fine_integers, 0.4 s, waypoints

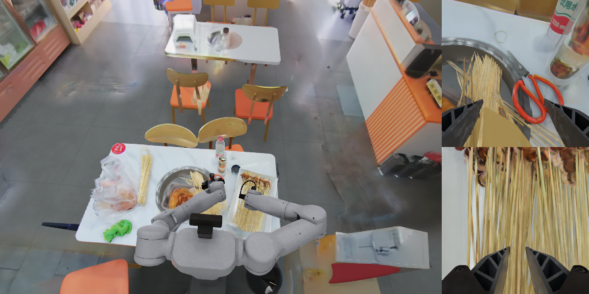R 386 -223 69, 39 -8 -92, -21 -98 0, 17. L 476 28 81, 60 23 -76, 36 -93 0, 74. Camera -169 -43 1407, 57 2 -82, 7 -100 3
38589,-22313,6853,30210,-3157,6218,1748,47643,2775,8134,-27885,-5188,-10250,7387

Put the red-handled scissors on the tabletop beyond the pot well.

38619,-22327,12354,30206,-3153,6251,1798,47615,378,6685,-27922,-5178,-10216,7284
